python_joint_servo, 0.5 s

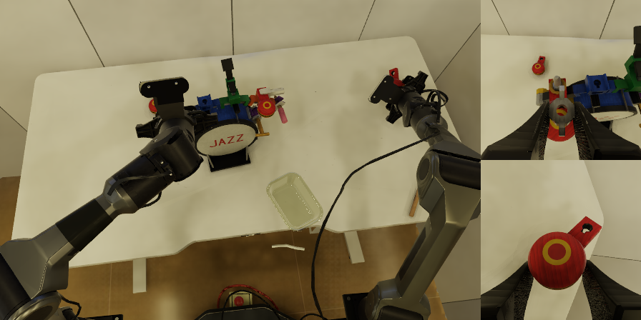R joints -19 127 -84 -9 2 -67, 550 -495 63, 73 -25 -63, 49 -46 74, 51. L joints -51 96 -89 46 63 -70, 382 82 276, 74 8 -67, 11 -99 0, 24. Camera -7 -15 868, 43 -3 -90, -7 -100 -1
right.servo_j([-0.331, 2.218, -1.468, -0.165, 0.029, -1.177])
right.gripper.move(0.051)
left.servo_j([-0.884, 1.680, -1.558, 0.799, 1.095, -1.217])
left.gripper.move(0.024)

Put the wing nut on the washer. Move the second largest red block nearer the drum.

right.servo_j([-0.347, 2.093, -1.244, -0.185, -0.122, -1.601])
right.gripper.move(0.010)
left.servo_j([-0.870, 1.719, -1.620, 0.823, 1.137, -1.250])
left.gripper.move(0.000)
